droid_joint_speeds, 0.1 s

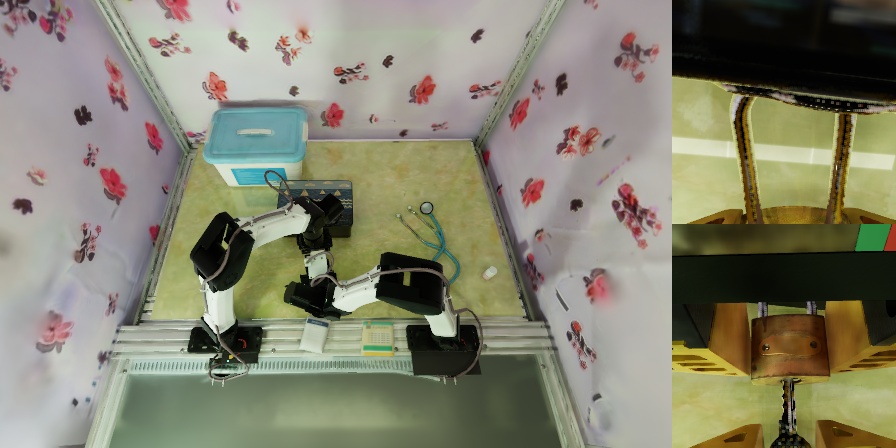R joints 78 115 54 4 61 49, 223 50 44, 90 10 -42, 14 -99 6, 15. L joints -44 109 76 -52 -2 -52, 265 54 41, 8 -3 -100, 12 -99 4, 29. Camera -165 -3 950, 50 -1 -87, -1 -100 0

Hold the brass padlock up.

[0.00, 0.01, 0.01, 0.00, 0.00, 0.00, 0.90, 0.01, -0.02, -0.03, 0.01, 0.00, 0.01, 0.82]
